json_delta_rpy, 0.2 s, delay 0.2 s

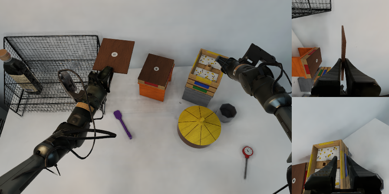R 466 -306 220, 72 -11 -69, -45 -83 -33, 21. L 417 111 285, 92 -40 -1, 1 0 100, 6. Camera 25 15 792, 50 -3 -87, -5 -100 0

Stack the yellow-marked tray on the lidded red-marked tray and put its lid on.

{"right": {"position": {"x": 1.2, "y": 2.4, "z": -8.4}}, "left": {"grip": 0.00}}
